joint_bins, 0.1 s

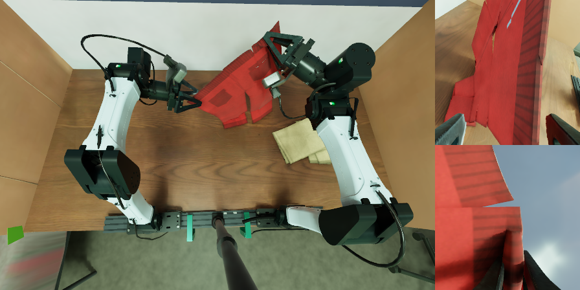R joints 1 88 79 22 -52 -109, 436 -119 471, 64 76 13, -44 22 87, 12. L joints -4 112 106 -69 70 55, 397 75 295, 5 -93 -36, -93 -17 31, 59. Camera 65 30 785, 32 -4 -95, -3 -100 4

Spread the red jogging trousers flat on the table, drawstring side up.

128 128 128 128 128 128 0 128 128 127 128 128 128 153
